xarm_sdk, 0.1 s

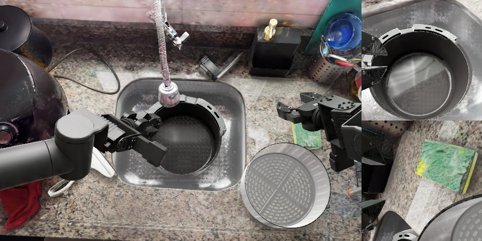R 509 -215 101, 53 21 -83, -43 90 -5, 60. L 455 142 16, 36 -37 -86, -77 40 -50, 21. Camera 153 54 999, 31 2 -95, 5 -100 0
right.set_servo_cartesian([509.0, -214.9, 100.9, -176.7, 34.3, -152.8])
right.set_gripper_position(470)
left.set_servo_cartesian([455.4, 141.7, 16.3, -149.8, -8.2, -122.2])
left.set_gripper_position(163)

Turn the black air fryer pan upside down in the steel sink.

right.set_servo_cartesian([524.4, -161.0, 76.3, -173.4, 31.2, -132.4])
right.set_gripper_position(471)
left.set_servo_cartesian([480.0, 183.4, -4.8, -153.4, -5.5, -103.4])
left.set_gripper_position(159)
